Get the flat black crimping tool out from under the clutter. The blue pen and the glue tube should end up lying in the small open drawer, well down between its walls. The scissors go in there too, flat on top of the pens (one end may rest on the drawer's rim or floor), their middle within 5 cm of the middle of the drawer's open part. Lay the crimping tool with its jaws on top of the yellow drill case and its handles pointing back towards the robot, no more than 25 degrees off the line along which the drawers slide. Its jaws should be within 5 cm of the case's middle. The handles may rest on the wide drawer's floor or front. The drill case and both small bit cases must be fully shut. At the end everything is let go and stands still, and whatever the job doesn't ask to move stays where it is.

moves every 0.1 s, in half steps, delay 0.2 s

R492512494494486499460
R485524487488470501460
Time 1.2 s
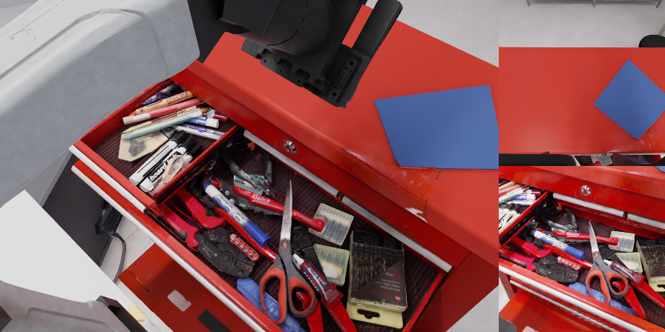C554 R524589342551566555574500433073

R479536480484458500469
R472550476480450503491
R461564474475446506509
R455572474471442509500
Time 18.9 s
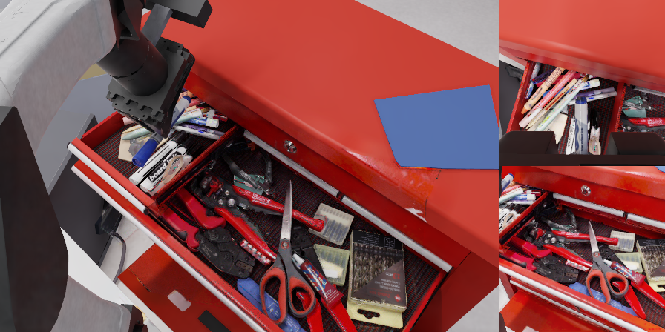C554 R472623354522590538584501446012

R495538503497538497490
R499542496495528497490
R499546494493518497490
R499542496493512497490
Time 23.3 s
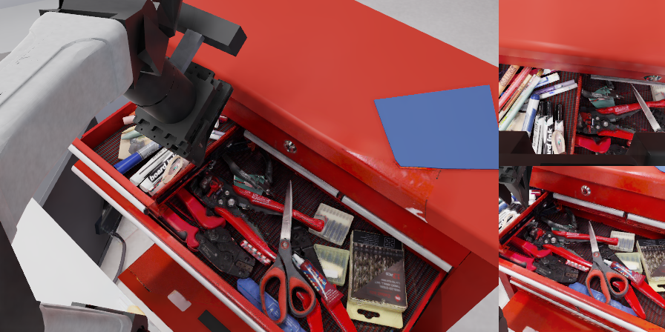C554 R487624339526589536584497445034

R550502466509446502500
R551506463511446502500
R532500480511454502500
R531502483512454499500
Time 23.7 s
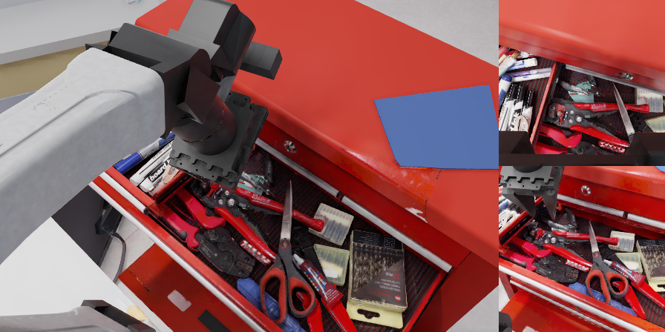C554 R496626331519590539590499457034

R529504485512456499500
R536508477512460499500
R534508480510464500500
R522506489511466502500
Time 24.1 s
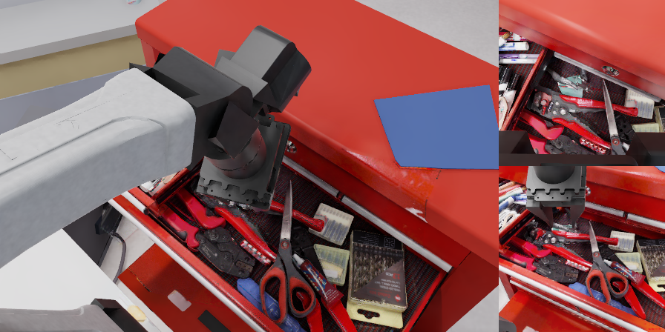C554 R504628324513590543596500472034

R515508492509470502500
R511508493507474503500
R507506494505478505500
R505508495505482505500
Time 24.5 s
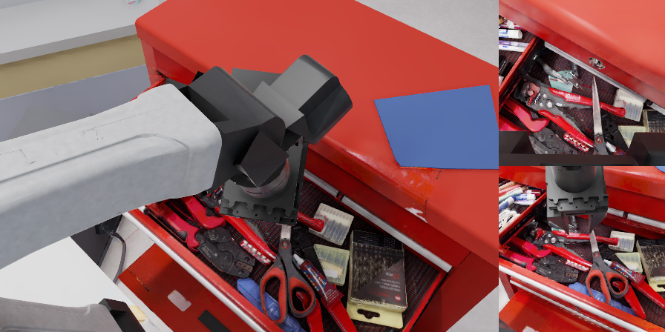C554 R509629321509588546598499482034

R503506495505484505500
R503504493505484505500
R504504493503486505500
R499504496504488507500
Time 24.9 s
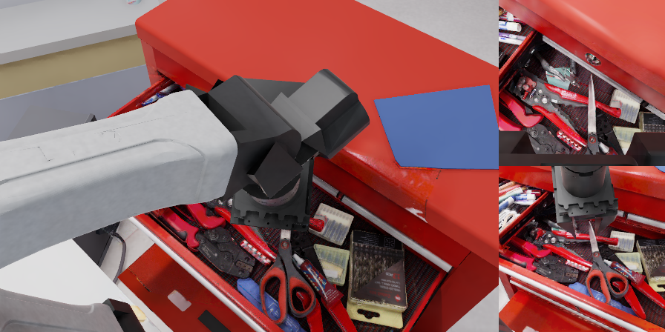C554 R511630320508588547599499487034

R494500499504490507500
R492496502506490507500
R492496502505492505500
R492496502505494505500
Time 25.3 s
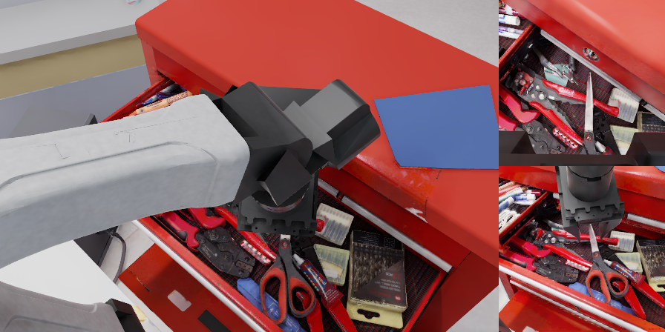C554 R512631319506588547599499490034

R492496502504494507500
R492496502503496505500
R497496503
R501492504
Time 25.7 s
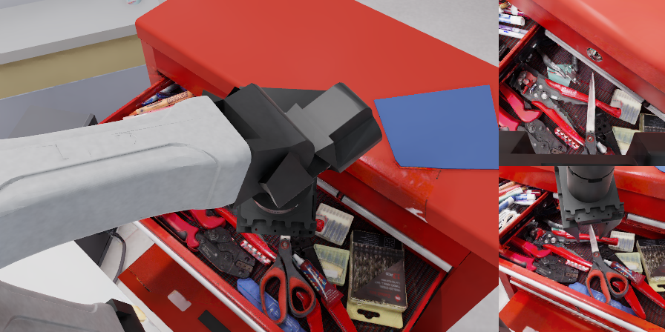C554 R511631319503588548600502492034

R503492503
R507492503
R507492503
R507494503
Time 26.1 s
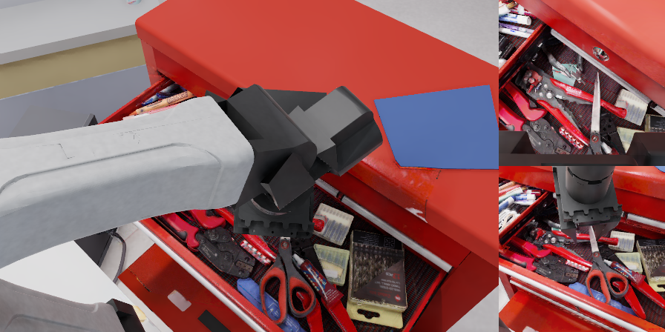C554 R510631319501588548600503493034

R504498501
hold
hold
R516520507
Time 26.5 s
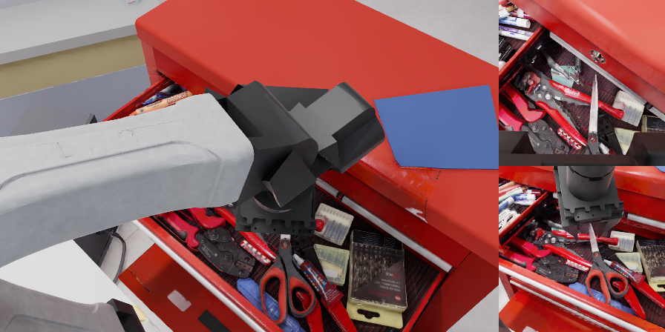C554 R511630319502587549600502493034

R531538511
R531536511
R534538515
R532536515504500493500
R526534513503500495500
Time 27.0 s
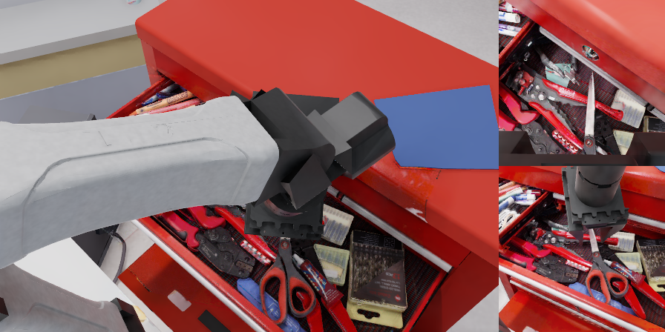C554 R513634320500588547600505492034

R518540506
R509540504
R502542500
R498540499
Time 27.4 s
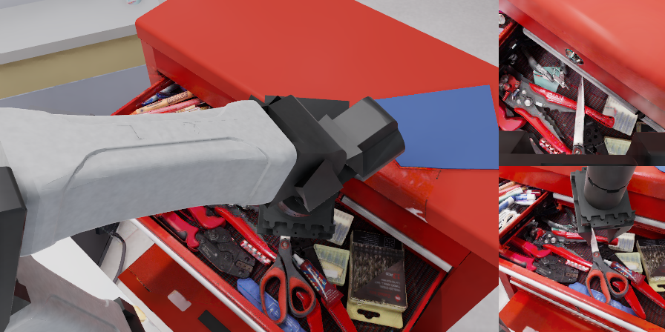C554 R517638321502588548600503491034

R498536499
R496532499
R493530497
R490530494
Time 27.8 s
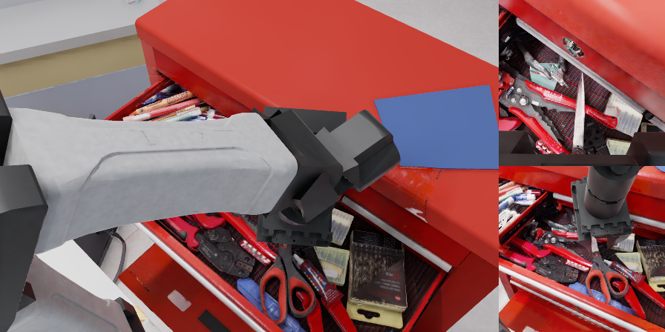C554 R517641321502588548600503491034

R493526496
R496518499
R500514500
R500512500
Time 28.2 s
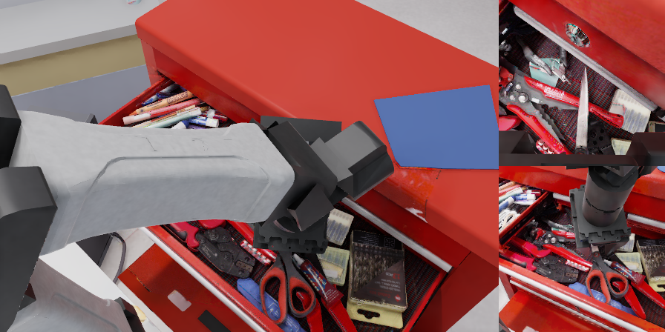C554 R516644320501588547600504491034

R498512500
R496512499
R496508499
hold
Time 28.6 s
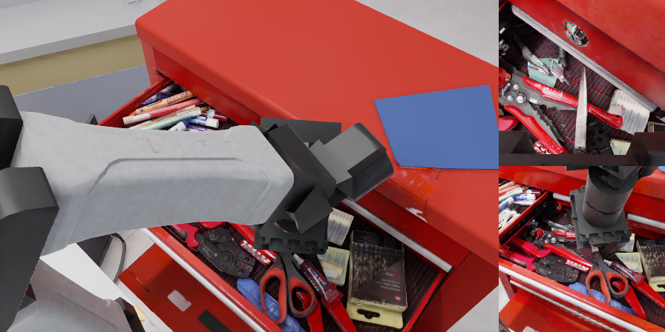C554 R515645320501588548600503491034

R503498503
R503496503
hold
hold
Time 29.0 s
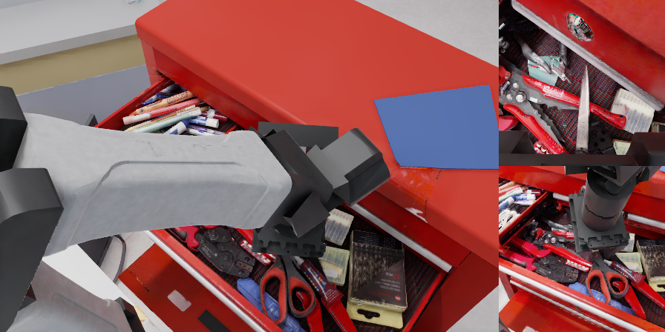C554 R516646320502588548600503492034

hold
hold
hold
hold
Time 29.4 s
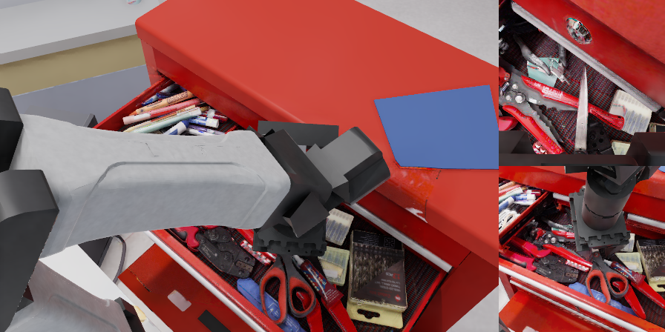C554 R516645320502587549600502492034

R498502499500500500466
R498502499500500500466
R498500500500500500480
R500500500500500500486
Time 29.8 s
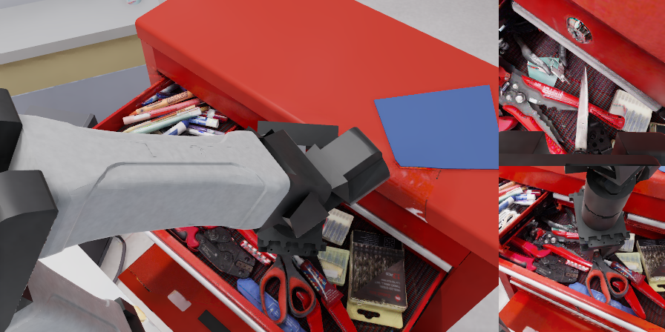C554 R516646320502587549600502492015

R500500500500500500486
R500500500500500500486
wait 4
R500482498484500502490
R499464496470500503490
R496446484474486502490
R497442470484476502490
R483448455493466504490
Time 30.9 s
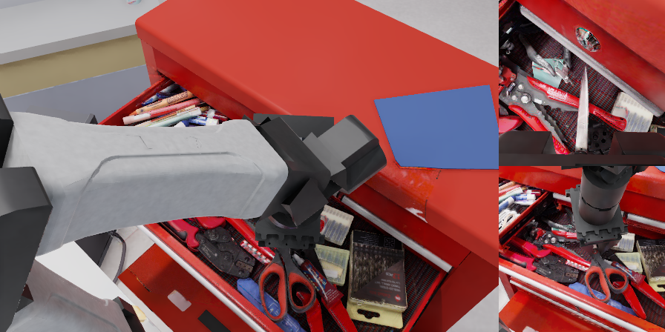C554 R515642322501589546600501495015

R473446453497458505490
R466432477505450505490
R466422502509444504490
R458424522509442504490
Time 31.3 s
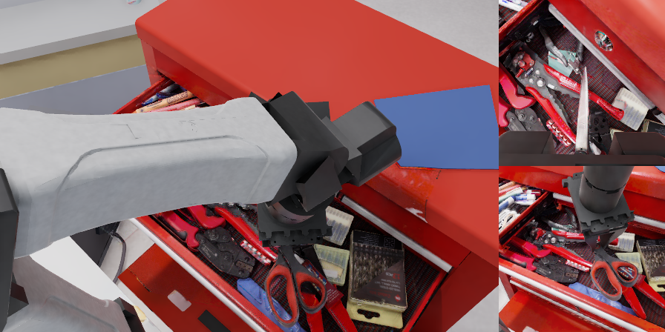C554 R514634316493590542599502512015

R450430532510442506490
R435448546506446507490
R426460554502452510490
R431474549500462508490
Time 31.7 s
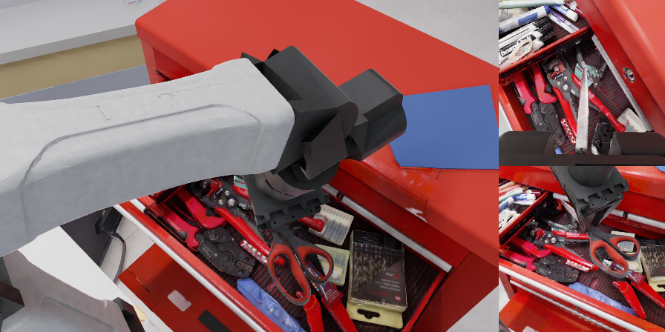C554 R509624322482588544592499539015

R436482550497468507490
R440488553497472505490
R438490560497474505490
R460492542497486505490
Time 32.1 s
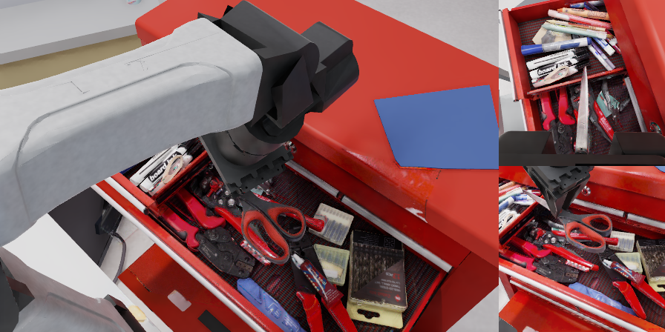C554 R498622330471587540580500559015

R465492545497488505490
R462492556499486502490
R451490571500478500490
R466492557502486500490
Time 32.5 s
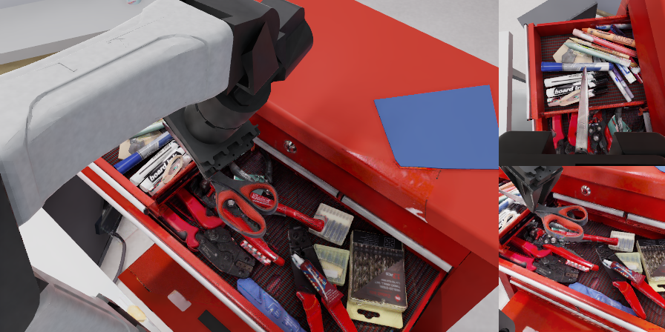C554 R489622336464587534572503569015

R470492558502488500490
R467492563502486500490
R452492577502480500490
R465494562502486500490
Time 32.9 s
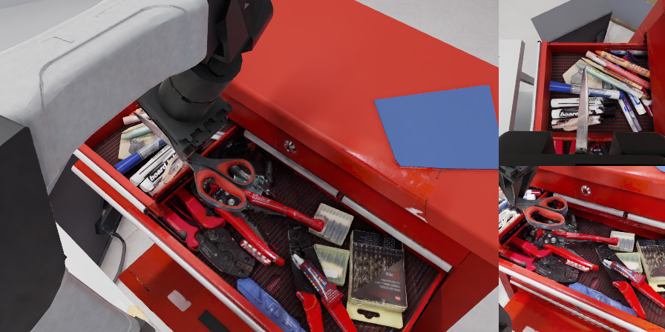C554 R482622342460587530565504576015

R467494561502486500490
R462494564502484500490
R448494576502478500490
R458496559502484500490
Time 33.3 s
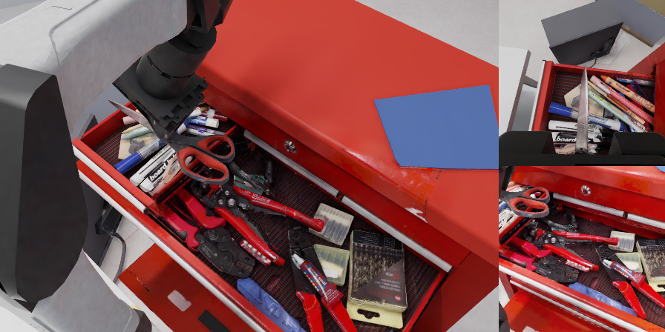C554 R474621352456587524554503584015

R465504553502486500490
R469510550500486500490
R468512555500484500490
R470510548502484500490
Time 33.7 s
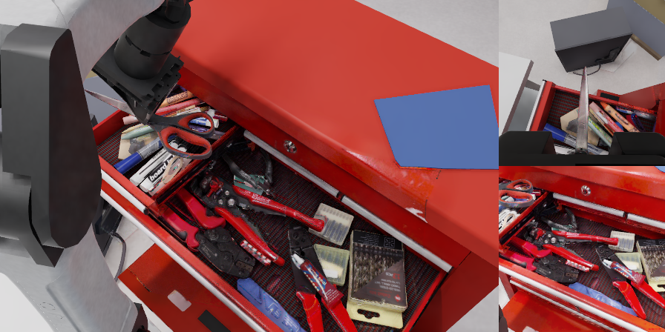C554 R467622358454586520545503589015

R483516535504488499490
R496520526504492499490
R499524523504492499490
R498530519502492500490
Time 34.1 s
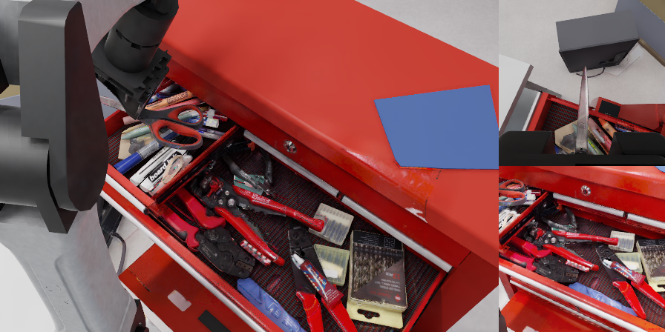C554 R463624363453587516538503592015

R497532513500494500490
R496534509
R497534507
R496534509
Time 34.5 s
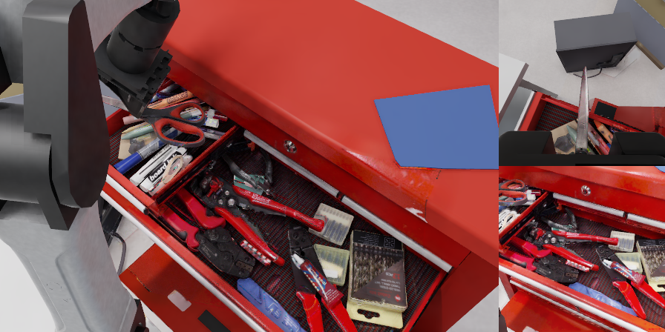C554 R464626364453587517536501593015

R496534509
R496528509
R496522509
R496518509
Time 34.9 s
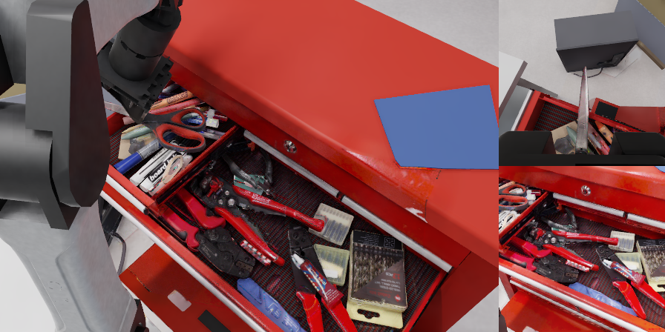C554 R464629364453587517536501593015

R496516507
R497516505
R495516505
R497514505
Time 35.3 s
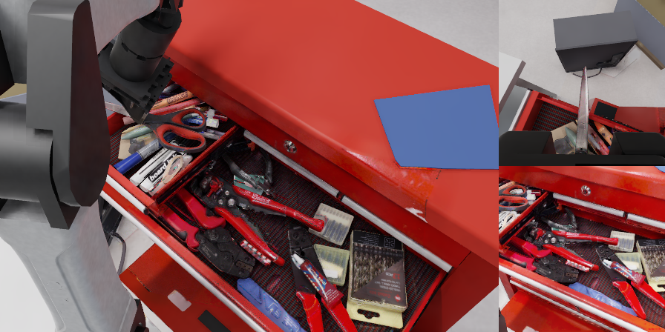C554 R464629364453586517536501593015

R497508505
hold
hold
hold
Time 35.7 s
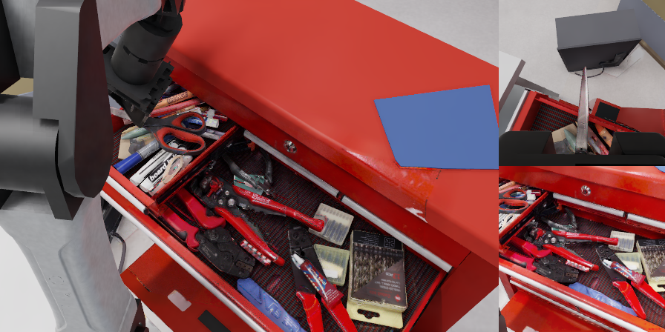C554 R463631364452587515535503594015

R500498502500500500516
R500498502500500500516
R500498502500500500515
hold
hold
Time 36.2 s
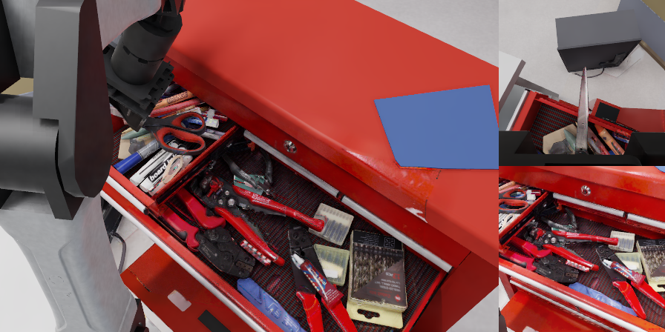C554 R463632364452586515535503594031

hold
hold
hold
hold
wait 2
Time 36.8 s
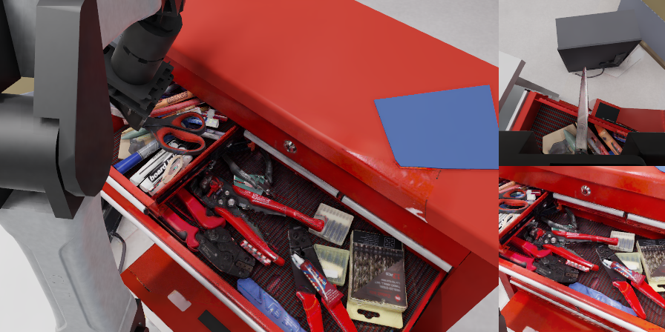C554 R463631365452586515535503594029

hold
hold
R508470492498506499500
R515440484497510497500
R537442465494516493500
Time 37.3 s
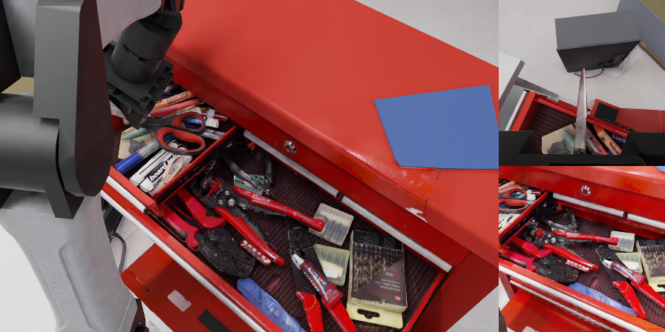C554 R463631365452586516535502594029

R555456438490522492500
R574472413485526489500
R583480405487526487500
R579492399484524485500
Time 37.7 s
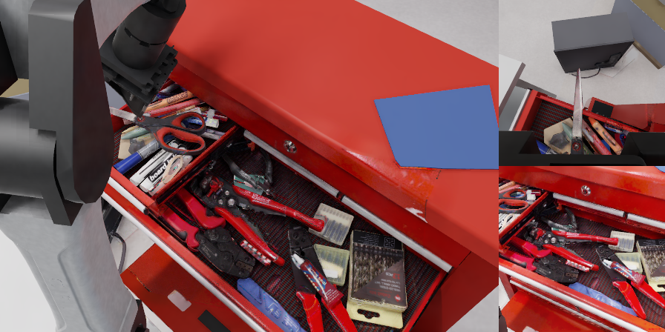C554 R468623363454587520541501591029

R577502400484520485500
R554504422487514489500
R554504422487512489500
R558504421489512488500
